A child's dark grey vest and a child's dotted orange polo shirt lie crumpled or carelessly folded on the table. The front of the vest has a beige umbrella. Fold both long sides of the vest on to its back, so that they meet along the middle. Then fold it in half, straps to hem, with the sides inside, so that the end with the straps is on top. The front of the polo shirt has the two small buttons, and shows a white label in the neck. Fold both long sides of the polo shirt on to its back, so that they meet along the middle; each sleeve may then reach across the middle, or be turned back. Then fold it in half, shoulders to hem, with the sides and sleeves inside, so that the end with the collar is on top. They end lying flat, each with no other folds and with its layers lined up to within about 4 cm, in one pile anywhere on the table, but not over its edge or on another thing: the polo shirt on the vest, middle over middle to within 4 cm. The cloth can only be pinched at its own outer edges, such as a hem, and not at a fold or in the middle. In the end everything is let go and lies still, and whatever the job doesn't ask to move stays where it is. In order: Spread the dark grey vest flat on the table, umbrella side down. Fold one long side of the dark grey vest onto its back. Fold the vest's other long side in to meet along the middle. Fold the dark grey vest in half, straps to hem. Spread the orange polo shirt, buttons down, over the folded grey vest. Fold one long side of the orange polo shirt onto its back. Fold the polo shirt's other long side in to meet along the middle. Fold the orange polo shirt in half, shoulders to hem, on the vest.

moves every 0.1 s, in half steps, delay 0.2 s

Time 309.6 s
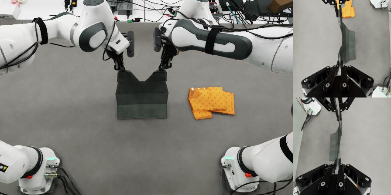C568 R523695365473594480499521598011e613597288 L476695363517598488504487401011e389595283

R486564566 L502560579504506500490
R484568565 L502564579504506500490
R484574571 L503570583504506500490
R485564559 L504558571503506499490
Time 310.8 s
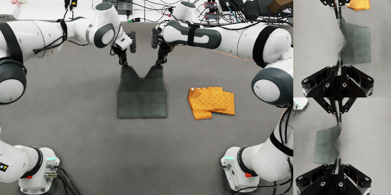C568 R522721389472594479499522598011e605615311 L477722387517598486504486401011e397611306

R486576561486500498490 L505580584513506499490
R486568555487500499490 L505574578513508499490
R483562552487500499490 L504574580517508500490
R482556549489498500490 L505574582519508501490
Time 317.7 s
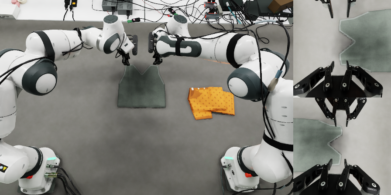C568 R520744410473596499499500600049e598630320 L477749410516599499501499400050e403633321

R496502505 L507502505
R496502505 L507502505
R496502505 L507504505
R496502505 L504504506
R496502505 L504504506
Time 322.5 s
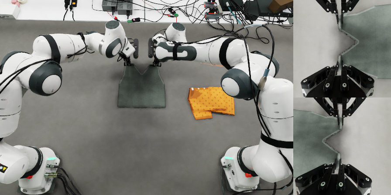C568 R520757411472596499499501600013e596637323 L479757411517598500501500400013e405638322

R500438474 L499438471
R501410460 L500404457
R504390441 L504370443
R510378427 L506346433
R515410437 L506374438
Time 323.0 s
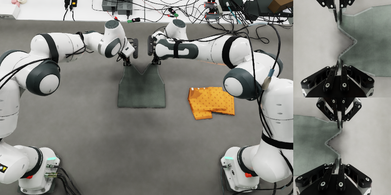C568 R518747409471596499497500600013e598631320 L478752409517599501502501400013e404633320

R518412425498506495490 L506374422
R519410417496506494490 L507374410
R515398405495508496490 L510362396494502498490
R515422422495508496490 L509386413494502498490
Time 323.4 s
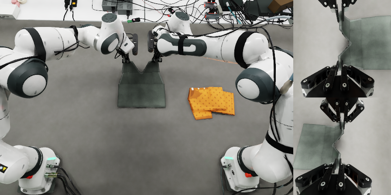C568 R518732401471596498496501600013e601619313 L478736402516599503502502400013e401620313

R516412418495508496490 L506378405494502498490
R518406412495508496490 L506372401493500495490
R517394405495508496490 L510360390493500495490
R515420426497508497490 L511384409493500495490
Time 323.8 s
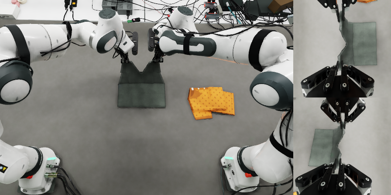C568 R518717391472596495496503600013e604609304 L478722392515599503501503400013e398610304

R516414422497508497490 L509378404493500495490
R516410418496508498490 L508372400493500495490
R514396408494508498490 L512362391494500493490
R513420430497508497490 L514386408496500494490
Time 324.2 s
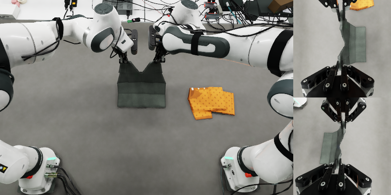C568 R518703380472596493496506600013e608601295 L478707382515599502501502400013e394601293

R515414426499508497490 L511380403496502494490
R515410422497508497490 L510376396493502495490
R513400410496508498490 L512364386493502495490
R511424431496510498490 L514390406493502495490
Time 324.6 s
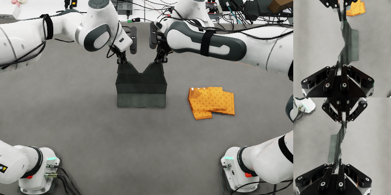C568 R518688369472596491495508600013e613596286 L478692372515599502501502400013e390595283

R512420427499510497490 L514386398493502495490
R513418419497510497490 L513386389491502494490
R511408403496510498490 L515376374490502494490
R510432427498510499490 L515398398492502493490
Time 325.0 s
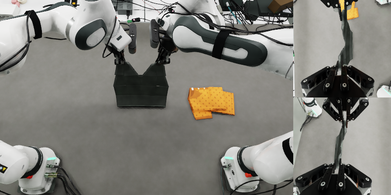C568 R519674358472595489495510599013e617592277 L478678361515599501502501400013e386591273

R512426423498510499490 L514392391494502493490
R514424417497510497490 L513390384491502494490
R512412406494510498490 L514378370490502494490
R509432430498510499490 L515400394491504494490
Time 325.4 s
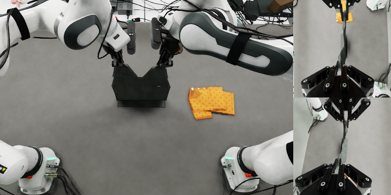C568 R519661345472595486494513599013e622590268 L478665349515599499503499400013e382589264

R508424428498510499490 L517390390491504494490
R508418423498510499490 L517384384491504494490
R506406412496510498490 L520372372490504494490
R504426437498510499490 L521394396491506494490
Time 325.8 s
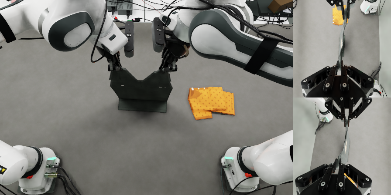C568 R520650332473595484494515599013e626588261 L477653336515599497503497400013e379588256

R503418434498512499490 L519390391491506494490
R502424425494512498490 L517396379490506494490
R501422408492512499490 L518396360485506494490
R499442433494510498490 L517416384488506493490
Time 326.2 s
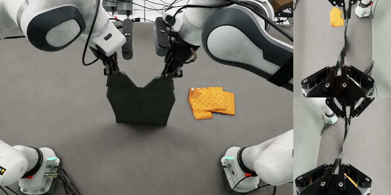C568 R520638319473595483494517598012e630588254 L477641324515599495504495400013e376588250

R503464434494510500490 L514438385488506493490
R506484433492512499490 L511456383487506495490
R507494425490512498490 L508468374484506496490
R507502445493512497490 L509474393487506495490
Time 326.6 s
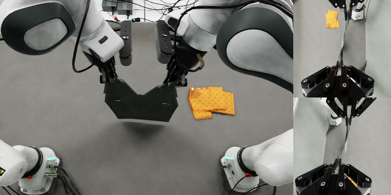C568 R520630306473594479494520598012e632588250 L478633312516598491504491401013e374588246

R512506440493512497490 L504478389487506495490
R513506432492512499490 L501480382487506495490
R513508419489514500490 L499480370484506496490
R514508439494514500490 L498480387489506495490
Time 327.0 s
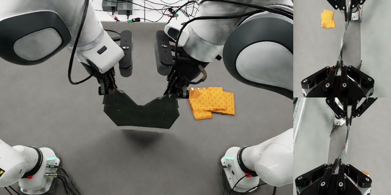C568 R520629295474593474493526596012e635589247 L478632301516598486504485401013e372588242

R515508441494514498490 L499480392489506495490
R515506448494514498490 L499480396490506494490
R512506449494514500490 L498482398487506495490
R511508457494512500490 L498482404489506495490
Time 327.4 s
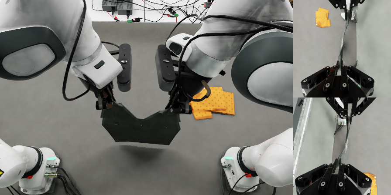C568 R521629284474592470494529595012e638590243 L478632290516597482504481402013e369589238

R511508463496512498490 L499482413491506494490
R510508476496512498490 L501480423491506494490
R508506481496514498490 L501480429491506494490
R506506485496514498490 L501480434493506495490
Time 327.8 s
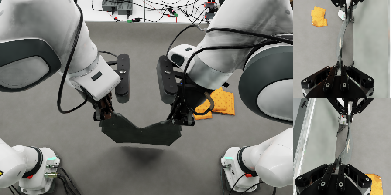C568 R522630276474591467493532594012e640590240 L477633282516597479504478402013e367590236

R508504486498514499490 L500480435493506495490
R508504486498512499490 L501480434493506495490
R508504486498512499490 L501478434493508495490
R507504488498514499490 L500478435493508495490
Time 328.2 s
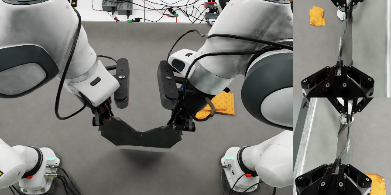C568 R522630273474590466493534594012e641591239 L477633279516596478504477403013e366590234

R506504496499514497490 L502478442493506495490
R506504500499514497490 L501478449493506495490
R505504504501512498490 L502480453493506495490
R504504506500512500490 L502480453495506496490
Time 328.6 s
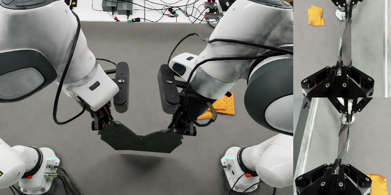C568 R522630271474590465494534594012e642591238 L477633277516596477504476403013e365590234

R504504506500512500490 L501478455495506496490
R504504506500512500490 L501478455496506494490
R503504508500512500490 L500480463498506495490
R501502507502508501490 L499484476499504497490
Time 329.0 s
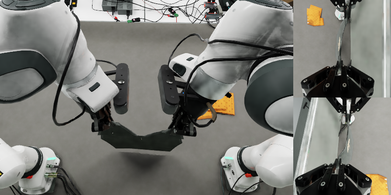C568 R523630271475590465496535594012e642591238 L477632274517595475503474403012e365591233

R499500508 L499492491
R500500506
R498500506 L503500508
L503502508
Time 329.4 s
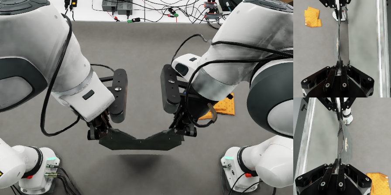C568 R523630271473590467499534594012e643591237 L477630270518595475502475403012e364591231

L504502506
L506502502
L504502502
L504500500
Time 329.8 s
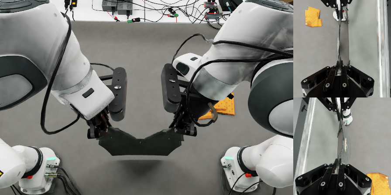C568 R523630272473590467499534594012e644591237 L477630271518595475502474403012e364591231

L504500502
L504500502
L504500502
L504498502
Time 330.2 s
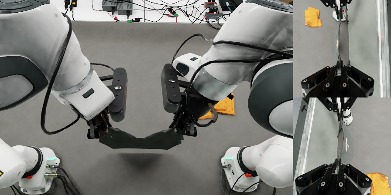C568 R523630272473590467499534594012e644591237 L477630271518595475502474403012e364591231

L504498500
L503496499
L503496499
hold
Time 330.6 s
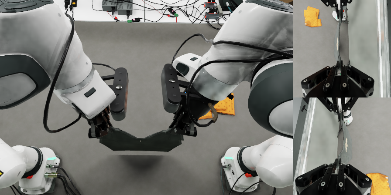C568 R523630272473590467499534594012e644591237 L477630272517595474501474404012e365591231

hold
hold
hold
hold
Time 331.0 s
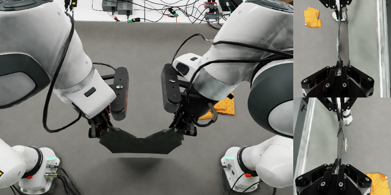C568 R523630272473590467499534594012e644591237 L477630271517595474501474403012e365591232

hold
hold
hold
hold
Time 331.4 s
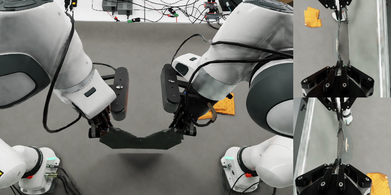C568 R523631272473590467499534594012e643591237 L477630271517595474501474403012e365591232

hold
hold
hold
hold
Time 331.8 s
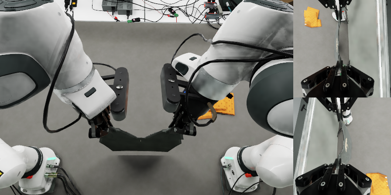C568 R523630272473590467499534594012e643591237 L477630271517595474501474403012e365591232

hold
hold
hold
hold
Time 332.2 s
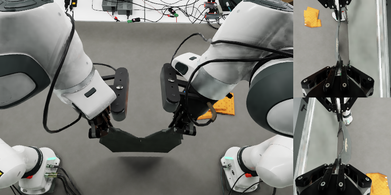C568 R523630272473590467499534594012e643591237 L477630271517595474501474404012e365591232

hold
hold
hold
hold
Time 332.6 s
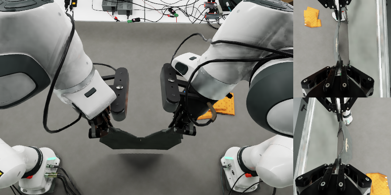C568 R523630272473590467499534594012e643591237 L478630271517595474501474404012e365591232

hold
hold
hold
hold
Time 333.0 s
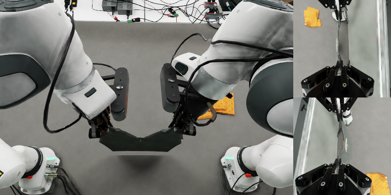C568 R523630272473590467499534594012e643591237 L478630271517595474501474404012e365591232

hold
hold
hold
hold
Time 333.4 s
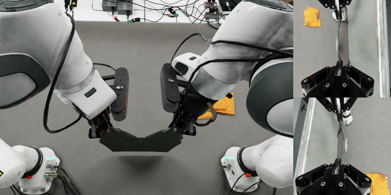C568 R523630272473590467499534594012e643591237 L478630271517595474501474404012e365591232

hold
hold
hold
hold
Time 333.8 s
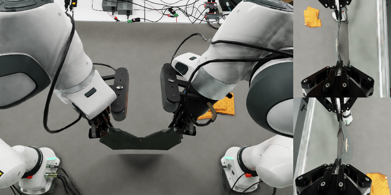C568 R523630272473590467499534594012e643591237 L478630271517595474501474404012e365591232

hold
hold
hold
hold
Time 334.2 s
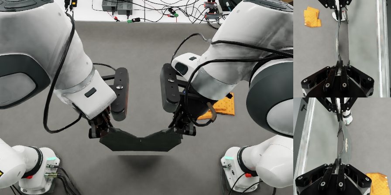C568 R523630272473590467499534594012e643591237 L478630271517595474501474404012e365591232

hold
hold
hold
hold
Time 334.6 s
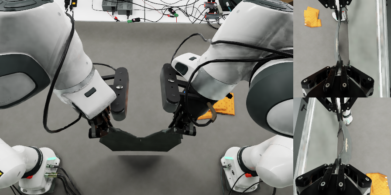C568 R523630272473590467499534594012e643591237 L477630271517595474501474404012e365591232

hold
R500510504 L500510506
R501518509 L498520510
R500536526 L499538528
R500554543 L500554543
R499562566501500503490 L501558565505502498490
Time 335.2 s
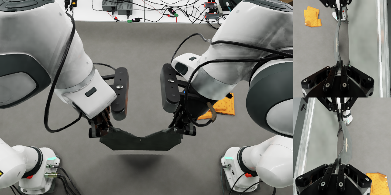C568 R523631272474591467499534594012e643591238 L477631272517595474502474404012e365591232

R496560585505500504490 L502556579508504497490
R496554595511500505490 L501550589512504496490
R496550600513500505490 L501544593515504495490
R496552595515500506490 L498548594514504497490
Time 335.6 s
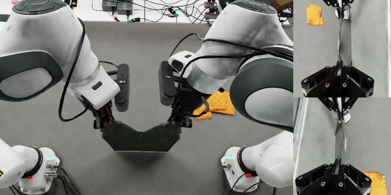C568 R523639282475592469499532595012e641590240 L477639282516596477503476403012e366590235

R496556594515500506490 L497552592512504496490
R498548573511500505490 L497544572508504497490
R500552569511500505490 L497548570506504496490
R499558571511500505490 L498552573503504497490
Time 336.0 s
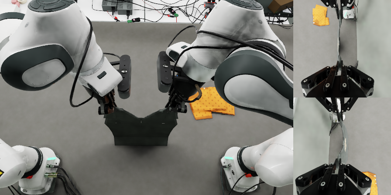C568 R522645295474593475499526597011e638590243 L477646294517597481503481402012e368589238

R501556567511500505490 L498550568503504497490
R501562572511500505490 L498556573
R501564576509500504490 L497560576503504497490
R501558572509500504490 L497554570505504498490
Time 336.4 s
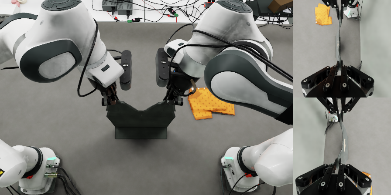C568 R522652304474594480499521598011e636589245 L477653303517597482503481402012e371588242

R502562574507500503490 L496554574505504498490
R502564579505500504490 L497556576505504498490
R501560572 L495550569506504496490
R502562574505500504490 L496554574506504496490
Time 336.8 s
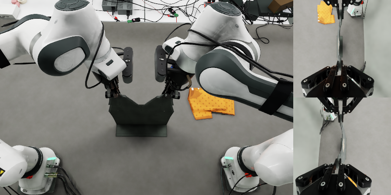C568 R522660313474595483499518598011e633589249 L477661313516597483503482402012e374588247

R502564579 L494556578505504498490
R502558570 L493550571505504498490
R503562572 L494552573505504498490
R503564577506500502490 L497554576505504498490
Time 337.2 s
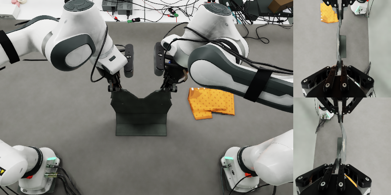C568 R522668323474595484499517599011e629588255 L477669323516597484503483401012e377588253

R503556572506500502490 L497546570506504496490
R501558576 L498550575504504495490
R501558578 L498550579504504495490
R498552573505500504490 L496544574505504498490
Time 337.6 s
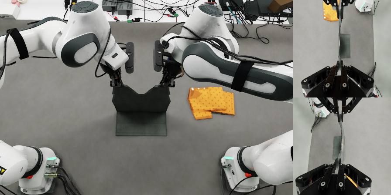C568 R522676333474595485499516599011e625589261 L477677332516598485503484401012e381588260

R496554578 L498546579505504498490
R497556583506500502490 L501546582505504498490
R497550576 L501540576504504495490
R495554580 L502544579504504495490
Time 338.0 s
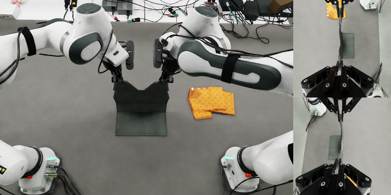C568 R522684342474595486499514599011e622590268 L476686342516598487503486401012e384589267

R497556583506500502490 L501546582504504495490
R496550578 L501540576505504498490
R497554581 L502542581505504498490
R497556583 L502544585506504496490
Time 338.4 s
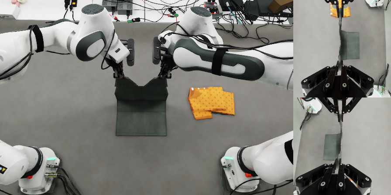C568 R522692352474596487500513599011e618592276 L476694351516598488503487401012e387592275

R497550576 L502538579504504495490
R497554581505498504490 L501542582504504495490
R498558585506498502490 L500544584504504495490
R498552579506500502490 L501538578504504495490
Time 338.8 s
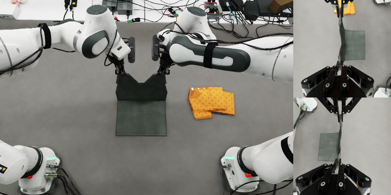C568 R522700361474596488499513599011e614595284 L476701361516598489503488401012e390595283

R497556581 L502542581504504495490
R497558583 L502544585503504497490
R495554580 L504542581503504497490
R495560582 L505546584500504496490
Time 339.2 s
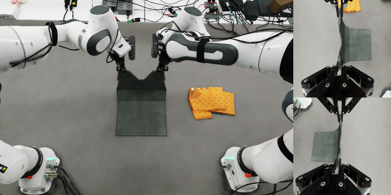C568 R522708371474596489499512599011e610599292 L476709370516598490503489401012e393600291

R493562586501500503490 L508550587498504495490
R492568588498500504490 L506554591498502495490
R495550571 L505536573498502495490
R495554569 L506538571500504494490
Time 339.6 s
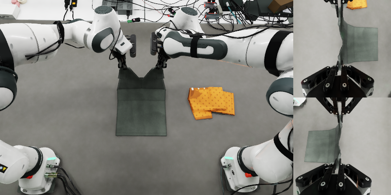C568 R522715379474596488499512599011e607604299 L476717379515598489503488401012e396605299

R495556569 L506540571502504494490
R495562571504498502490 L504544575504504495490
R497570576508498501490 L504552581507504494490
R495576580510498502490 L504558586511504494490
